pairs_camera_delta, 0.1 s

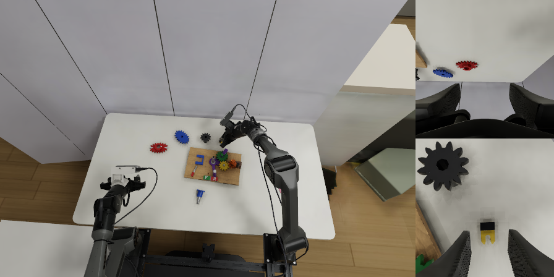R 82 -10 1180, -43 16 89, 58 -70 41, 33. L -320 159 945, -4 -23 97, -100 1 -4, 69. Camera 1091, 1 -49 -87

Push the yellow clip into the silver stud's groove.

R: position x=-1 y=+2 z=+9 rotation rx=+0.2 ry=-0.1 rz=-1.1 grip=+1 | L: position x=+0 y=+0 z=+0 rotation rx=+0.0 ry=+0.0 rz=-0.1 grip=+1
